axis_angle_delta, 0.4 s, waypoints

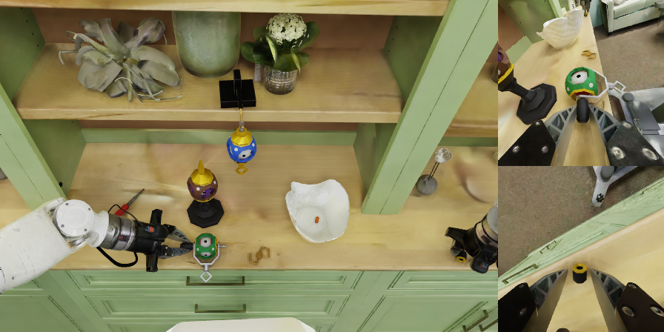R 451 -580 23, 16 -9 -98, 49 87 0, 38. L 482 129 30, 16 -76 -63, -97 1 -26, 17. Camera 2 2 909, 65 -4 -76, -3 -100 2

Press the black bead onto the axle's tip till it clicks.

right position: 0.1 -0.1 -1.0; rotation: -0.19 0.96 -0.20 0.5; gripper: 1.0
left position: 0.0 0.0 0.0; rotation: -0.45 -0.72 0.53 0.1; gripper: 0.3
